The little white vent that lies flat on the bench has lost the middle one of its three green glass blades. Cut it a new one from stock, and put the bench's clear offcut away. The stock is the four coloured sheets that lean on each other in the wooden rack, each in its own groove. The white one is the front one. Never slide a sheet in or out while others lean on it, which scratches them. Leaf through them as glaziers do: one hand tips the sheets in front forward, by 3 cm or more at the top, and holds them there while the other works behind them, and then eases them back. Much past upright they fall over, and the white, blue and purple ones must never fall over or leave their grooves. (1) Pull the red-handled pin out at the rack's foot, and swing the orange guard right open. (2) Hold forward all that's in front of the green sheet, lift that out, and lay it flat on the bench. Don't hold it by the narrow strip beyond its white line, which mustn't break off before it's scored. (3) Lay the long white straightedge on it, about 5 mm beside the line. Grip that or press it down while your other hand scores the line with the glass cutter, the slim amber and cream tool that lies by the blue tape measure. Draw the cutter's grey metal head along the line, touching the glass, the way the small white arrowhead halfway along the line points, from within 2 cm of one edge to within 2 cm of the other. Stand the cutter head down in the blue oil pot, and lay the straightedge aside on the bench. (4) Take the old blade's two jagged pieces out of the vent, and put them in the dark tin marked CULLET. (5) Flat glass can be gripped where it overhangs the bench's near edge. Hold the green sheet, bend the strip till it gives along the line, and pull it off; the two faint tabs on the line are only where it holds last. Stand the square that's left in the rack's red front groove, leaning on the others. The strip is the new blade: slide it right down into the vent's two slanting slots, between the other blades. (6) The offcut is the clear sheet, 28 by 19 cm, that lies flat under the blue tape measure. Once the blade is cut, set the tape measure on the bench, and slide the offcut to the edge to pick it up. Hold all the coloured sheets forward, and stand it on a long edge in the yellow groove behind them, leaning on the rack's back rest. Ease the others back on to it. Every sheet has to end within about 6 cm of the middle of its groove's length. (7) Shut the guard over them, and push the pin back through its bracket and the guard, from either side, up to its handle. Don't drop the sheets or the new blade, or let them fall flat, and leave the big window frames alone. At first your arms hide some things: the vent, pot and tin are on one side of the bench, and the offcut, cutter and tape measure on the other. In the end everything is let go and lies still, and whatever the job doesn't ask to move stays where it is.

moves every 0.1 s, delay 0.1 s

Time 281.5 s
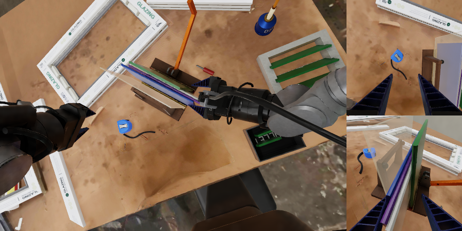C577 R485645276413543524519483597066e577555270 L413613255483596522549488586051e396543181

hold
hold
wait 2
R497501495500500500509
R494501490500500500509
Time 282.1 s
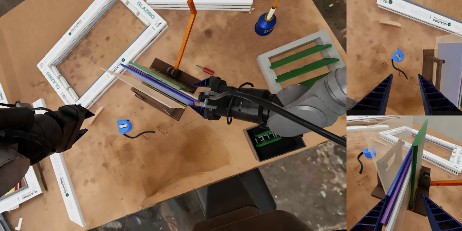C577 R485645276413543524519483597067e577555270 L413612254484596522549488586051e396543180

R492500486500500500506
R491499486
R491498488
R491498488
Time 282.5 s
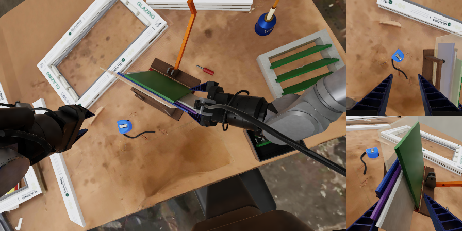C577 R482646272414544525519483597074e574556271 L413612254484596522549488586051e396543180

R507492488
R523486488
R532485490e539488488
R531485489e540488484
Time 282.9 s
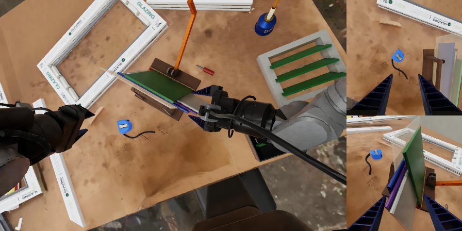C577 R487641268413543525519482597074e578554269 L413612254484596522549488586051e396543180

R520491493
R520492500496502502460
R527488506493505504460
R522492507495505502469
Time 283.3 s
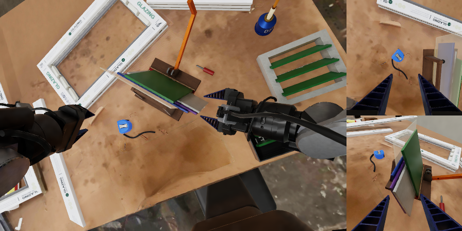C577 R497637266413542525521487597051e591550263 L413612254484596522549488586051e396543180

R513494515493507503488
R512494526488510505500
R506496536488512505500
R498499538490511505500
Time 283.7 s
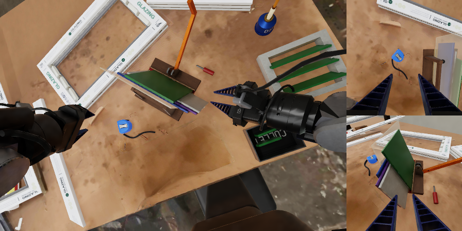C577 R503635274414542530534503594030e600547258 L413612254484596522549488586051e396543180

R495499526493507504500
R493502525493507503500
R489505529491508504500
R488504531493508504500
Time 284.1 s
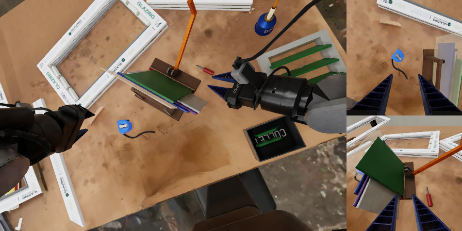C577 R501635287416541535545517588030e597548260 L413612254484596522549488586051e396543180

R488506531493508503500
R486506531491508504500
R486506532492508504500
R487507532492509504500
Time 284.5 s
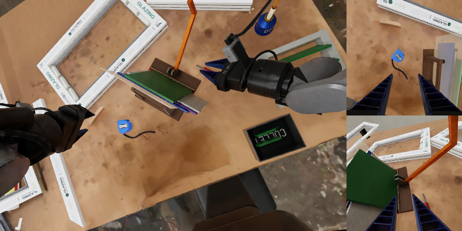C577 R495637299418541540554530578030e590551264 L413612254484596522549488586051e396543180

R487508532491509505500
R488507530492508504500
R490508531492508504500
R491508529492508505500
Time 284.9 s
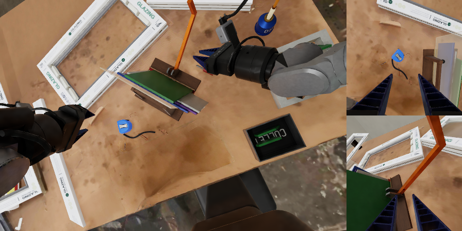C577 R490640312421542545561544566030e583555268 L413612254484596522549488586051e396543180

R494508526494508504500
R496505516496505502500
R497504512496504502500
R497505513496504502500
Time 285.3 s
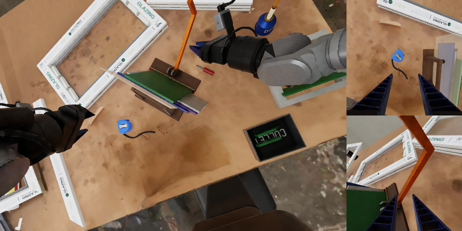C577 R487643321424542549565552556030e579559269 L413612254484596522549488586051e396543180

R498505512496504502500
R498503510497503502500
R499503507498502502500
R499503506498502501500
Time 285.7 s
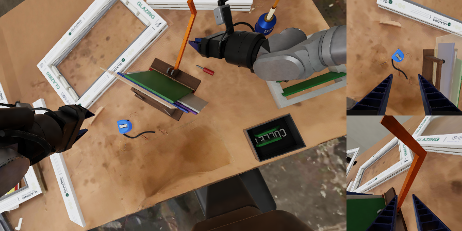C577 R487644325425542551566557550030e578561270 L413612254484596522549488586051e396543180

R499503506498502501500
R498501506498502501500
R499503505498502501500
R499502504
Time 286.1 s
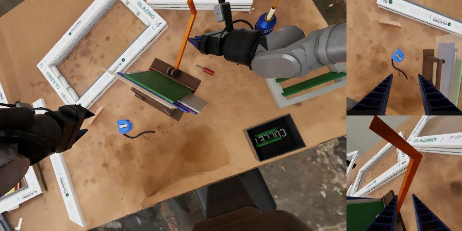C577 R486645328426543552566559546030e577563270 L413612254484596522549488586051e396543180

R499501501
hold
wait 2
R489506506
R480511513
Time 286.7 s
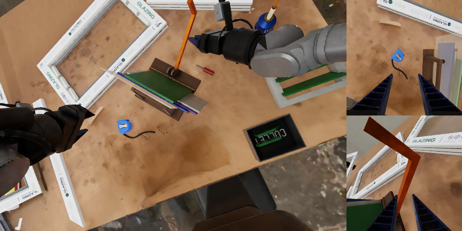C577 R485646329426543552566560545030e576564270 L413612254484596522549488586051e396543180

R479506510501498499500
R483499505503497498500
R486487494506493497500
R485477485508489496500
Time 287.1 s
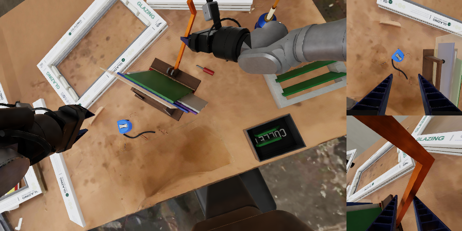C577 R479648331425544550566556549030e570567271 L413612254484596522549488586051e396543180

R482473478509487496500
R481476476510487495500
R481480474509487495500
R481483472510487496500e498486499
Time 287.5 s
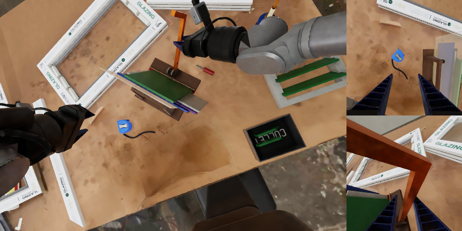C577 R473640323421543543560544567030e569559272 L413612254484596522549488586051e396543180

R482487471511486496500e497488500
R481490470510487496500
R481494470510487495500
R481497468510486496500
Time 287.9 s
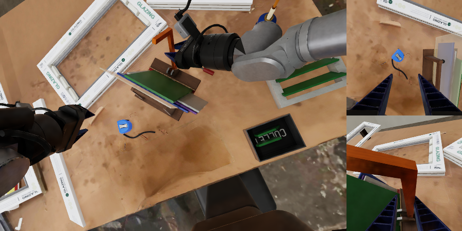C577 R466635312416543534548528583030e567554271 L413612254484596522549488586051e396543180

R483500472510488496500
R486503476509490497500
R489503480507491498500e496503501
R494502489503495499500e502506501
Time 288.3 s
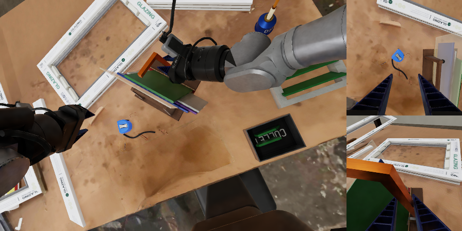C577 R460635302413542526535513593030e562551271 L413612254484596522549488586051e396543180

R495503490502497499500
R495504490504496499500
R494504489503495499500
R496503492502496499500
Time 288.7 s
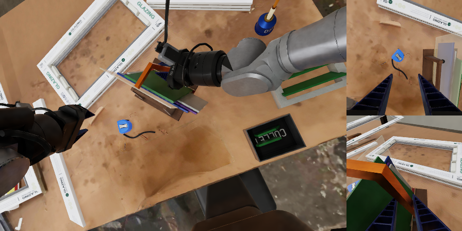C577 R458636298412542523529508595030e561552272 L413612254484596522549488586051e396543180

R497503493502498499500
R497503493502498499500e503506501
R497503493502497499500e505508501
R497502494501497500500
